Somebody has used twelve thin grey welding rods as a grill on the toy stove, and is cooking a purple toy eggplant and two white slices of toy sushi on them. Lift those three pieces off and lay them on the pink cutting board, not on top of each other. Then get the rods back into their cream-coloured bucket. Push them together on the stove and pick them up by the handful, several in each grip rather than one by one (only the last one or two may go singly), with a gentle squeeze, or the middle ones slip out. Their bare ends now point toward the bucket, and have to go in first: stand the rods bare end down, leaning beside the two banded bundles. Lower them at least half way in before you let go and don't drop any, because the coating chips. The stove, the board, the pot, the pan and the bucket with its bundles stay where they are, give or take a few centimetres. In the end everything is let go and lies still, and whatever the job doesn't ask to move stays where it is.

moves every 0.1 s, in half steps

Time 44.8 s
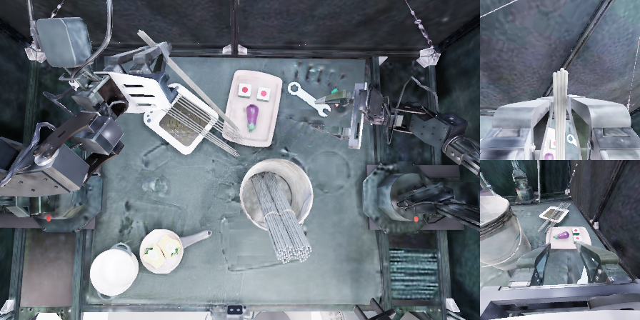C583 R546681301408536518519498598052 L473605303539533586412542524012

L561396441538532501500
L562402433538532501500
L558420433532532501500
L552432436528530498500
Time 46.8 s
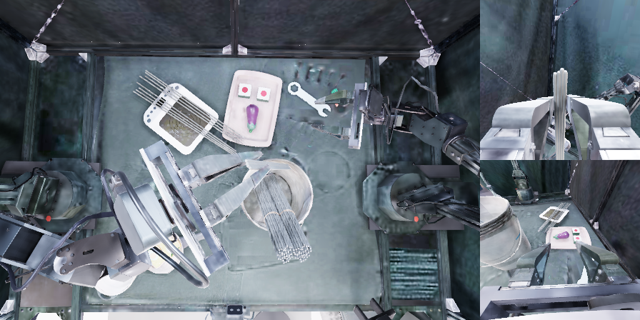C583 R546681301408536518519498598052 L507587258588498547453506588011

L508500479506508499500
L506496478506506499500
L506498480506506499500
L506498480504508498500
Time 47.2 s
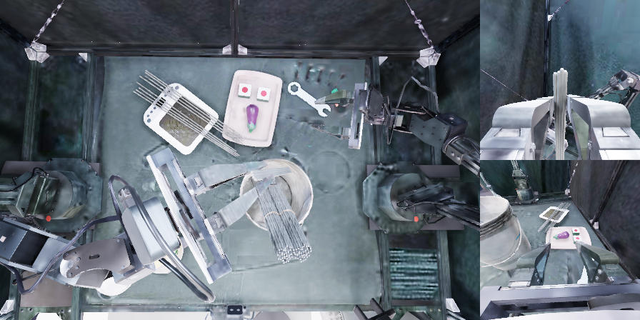C583 R546681301408536518519498598052 L509588256590498544456503590011

L506500482504506498500
L503494486
L501494490
L499492494
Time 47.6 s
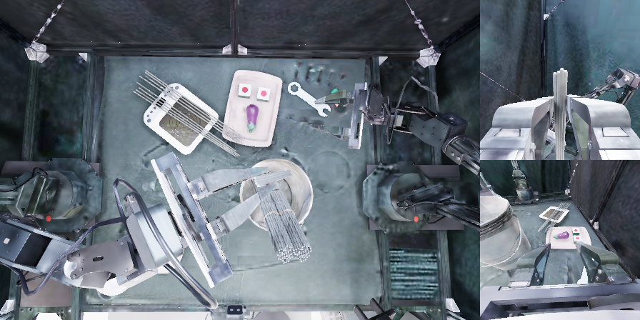C583 R546681301408536518519498598052 L509589255591498542458502591011

L499492494
L499490494
L499488494
L498490496
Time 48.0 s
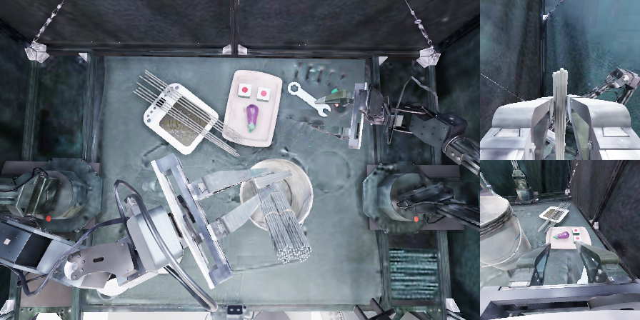C583 R546681301408536518519498598052 L509589254591497542458502591011

L498490498
L498492498
L498494498
L498494500
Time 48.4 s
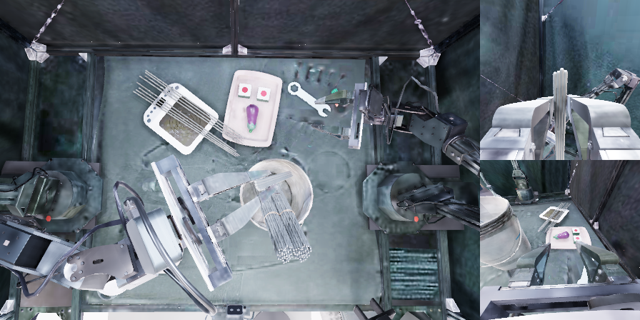C583 R546681301408536518519498598052 L509589254591497541459501591011

L498494502
L498494502
L500496502
hold
hold
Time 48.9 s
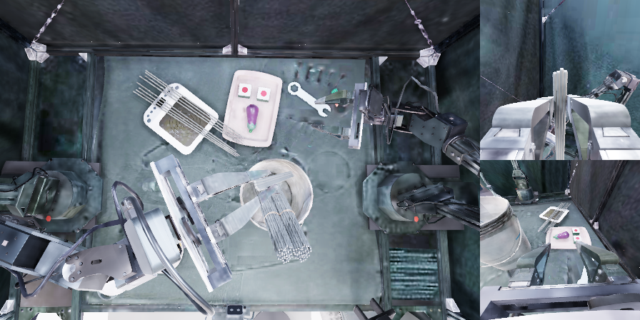C583 R546681301408536518519498598052 L509588254591496541459502591012

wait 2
L501506490499502512500
L502512480496502522500
L507532464495502532500
L512552451493504538500
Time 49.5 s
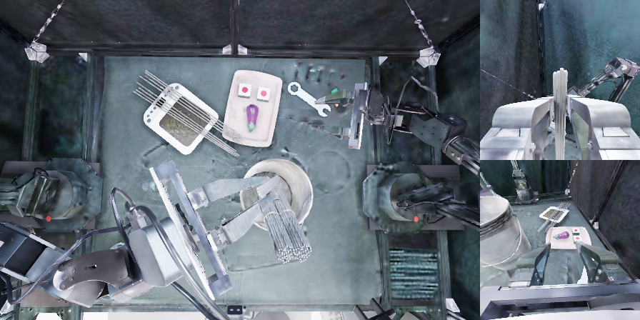C583 R546681301408536518519498598052 L509590251591509541459497591011

L512570453495504534500
L509578461498502526500
L509582471503502516500
L508592475505500512500
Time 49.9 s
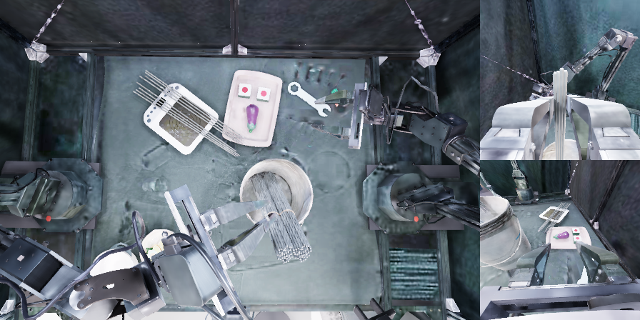C583 R546681301408536518519498598052 L511601244589521540461494592011

L508592477507500509500
L506592478507502507500
L506592480509502507500
L504592480509502507500
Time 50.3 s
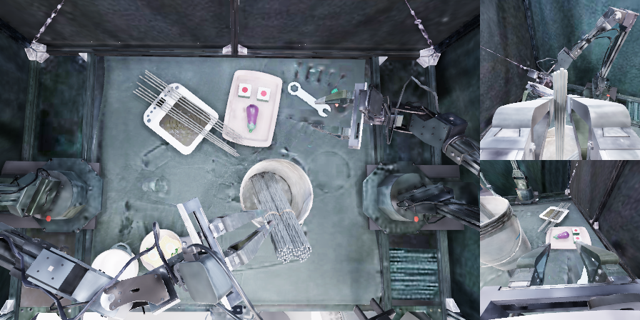C583 R546681301408536518519498598052 L512615241589522540461490592012

L504588482510502505500
L504590480510502505500
L503566486507500507500
L501558488508500505500
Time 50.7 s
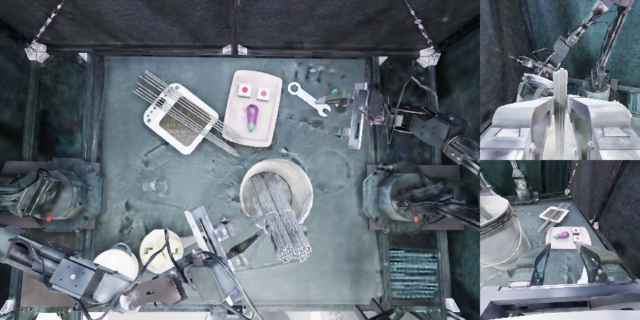C583 R546681301408536518519498598052 L512627238589522540462487591012

L501556492508500505500
L501558490508500505500
L501548492506500505500
L499542494506500505500
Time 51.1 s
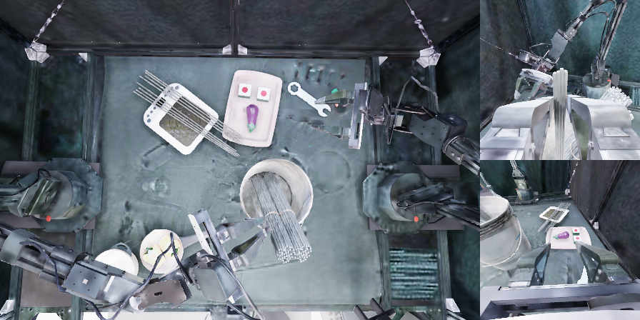C583 R546681301408536518519498598052 L513633237589521541462484591012

L498538496504500504500
L498534496
L498532496
L498530496504500504500
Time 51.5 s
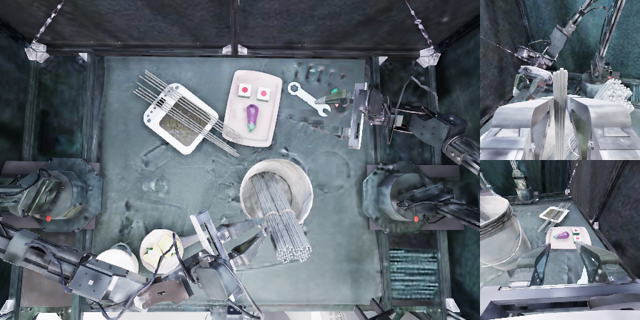C583 R546681301408536518519498598052 L513637236589522541462484591012

L499532494506500505500
L498532496
L496526498
L496518502
